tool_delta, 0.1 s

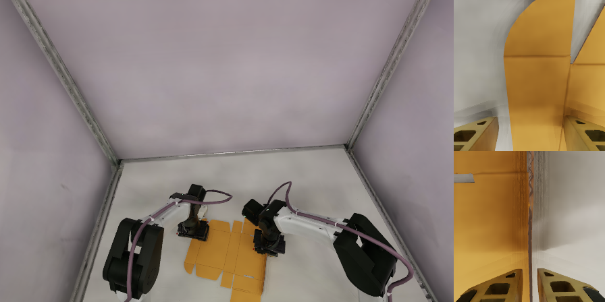R 114 853 299, -1 100 -9, 98 -1 -21, 9. L -144 870 369, 2 100 1, 98 -1 -21, 45. Camera 884, -2 73 68, 100 3 0

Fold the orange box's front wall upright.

R502498520498499501499 L496500506501498501499
